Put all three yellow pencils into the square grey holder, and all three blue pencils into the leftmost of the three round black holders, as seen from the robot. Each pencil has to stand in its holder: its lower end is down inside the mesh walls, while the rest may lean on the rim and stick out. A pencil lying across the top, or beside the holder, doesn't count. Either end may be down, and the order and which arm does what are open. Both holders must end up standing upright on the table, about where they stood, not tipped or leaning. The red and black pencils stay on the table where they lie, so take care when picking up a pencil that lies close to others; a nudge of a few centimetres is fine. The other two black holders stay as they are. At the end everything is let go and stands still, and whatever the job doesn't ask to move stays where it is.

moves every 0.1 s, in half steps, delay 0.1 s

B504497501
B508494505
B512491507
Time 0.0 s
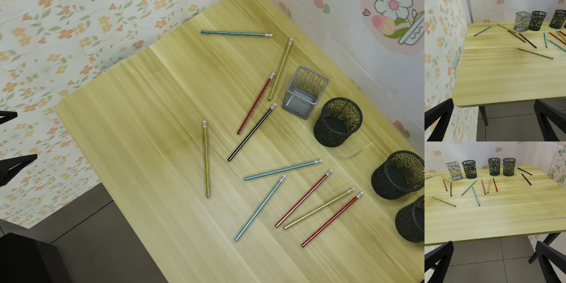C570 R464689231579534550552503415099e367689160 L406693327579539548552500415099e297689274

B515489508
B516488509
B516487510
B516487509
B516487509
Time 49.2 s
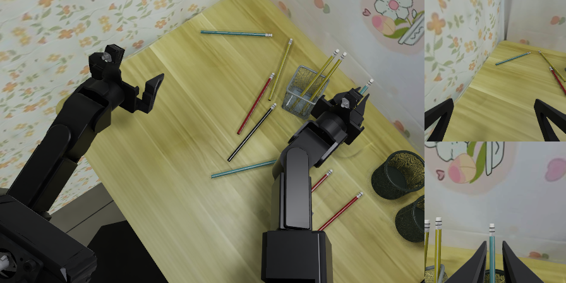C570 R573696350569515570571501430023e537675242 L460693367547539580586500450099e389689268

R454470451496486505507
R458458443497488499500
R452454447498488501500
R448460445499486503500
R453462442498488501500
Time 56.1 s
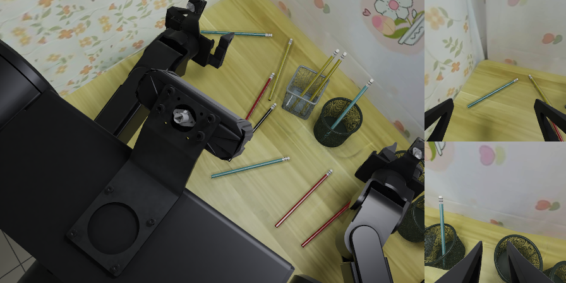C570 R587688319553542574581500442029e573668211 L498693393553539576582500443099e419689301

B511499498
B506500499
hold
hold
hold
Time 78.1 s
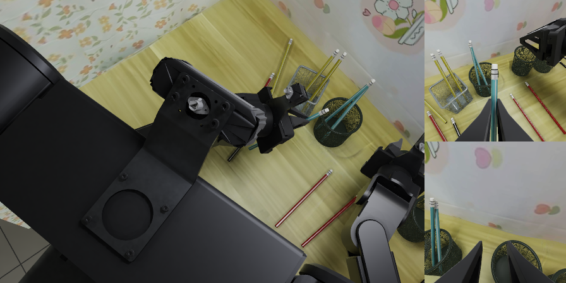C570 R589688320553542574581500441029e575668212 L543679331587544521524500403007e429688316

L567484528503500483494
L565488524503500483494
L569488526503500480494
L568492525503500483494
L569492526501500482494
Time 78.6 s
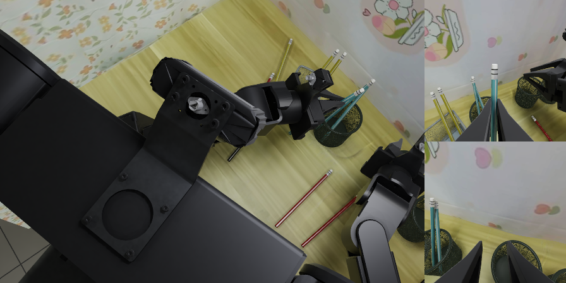C570 R589688320553542574581500441029e575668212 L558671337594525523524501403007e440688320

L572494527501500482494
L567498528501500484494
L569498526502500479494
L570500528504500475494
L549532516500500490494
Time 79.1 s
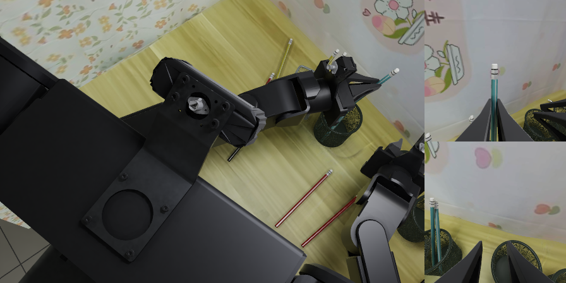C570 R589688320553542574581500441029e575668212 L573665342597499523523501403007e450687323

L523556508e509494516
L506576501e491498512
L502592493499502506494
L500588500499500508494
L500584497497500510494
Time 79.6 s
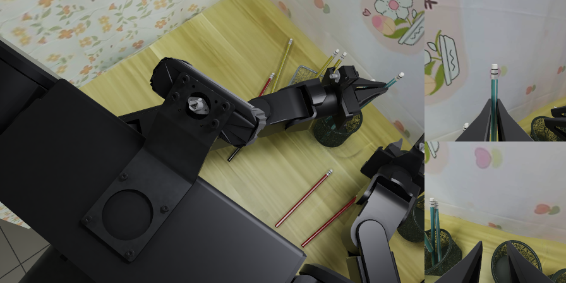C570 R589688320553542574581500441029e575668212 L576676343597497523523500403007e452686325

L499574496498500507494
L498570497496500508494
L496562495499500508494
L498552494498500507494e497498510
L499544496498500507494e499496513
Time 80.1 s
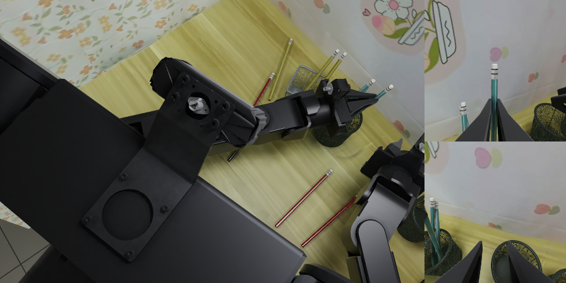C570 R589688320553542574581500441029e575668212 L576685342597497524524499403007e452687324

L500540497499502506494
L500532503
L501534502
L501534502
L500536500
